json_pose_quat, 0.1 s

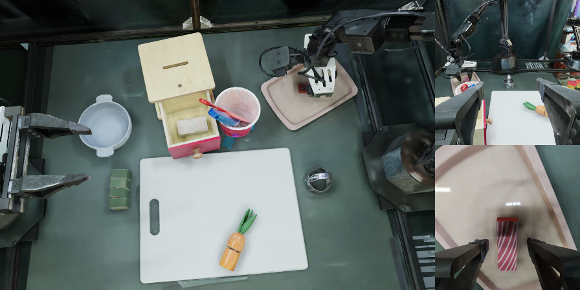R 227 -282 22, -1 -6 -100, 100 -6 -1, 44. L 10 170 294, 2 -100 3, -100 -2 7, 63. Camera -123 -13 715, 29 -2 -96, -8 -100 0
{"right": {"position": [0.227, -0.282, 0.022], "rotation": [0.018, 0.728, 0.685, -0.026], "gripper": 0.044}, "left": {"position": [0.010, 0.170, 0.294], "rotation": [0.519, 0.513, -0.472, 0.494], "gripper": 0.063}}

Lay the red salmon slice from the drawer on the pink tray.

{"right": {"position": [0.227, -0.282, 0.028], "gripper": 0.045}}
